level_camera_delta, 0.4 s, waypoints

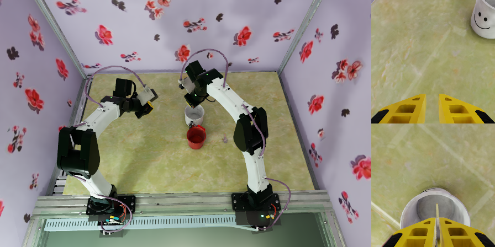R 28 806 587, -24 94 25, 73 0 68, 3. L -170 813 572, 51 73 46, 55 13 -82, 11. Camera 947, 0 86 51, 100 0 0

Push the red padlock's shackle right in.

R498535501499500500497
